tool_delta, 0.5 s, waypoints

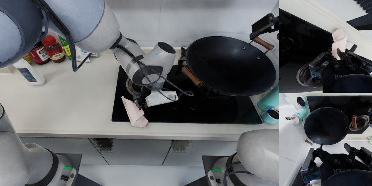R 413 303 452, 0 87 49, -100 0 0, 88. L 12 655 399, -22 97 -9, -89 -24 -38, 32. Camera 692, -1 80 59, 100 1 0

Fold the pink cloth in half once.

L491537412520500501556
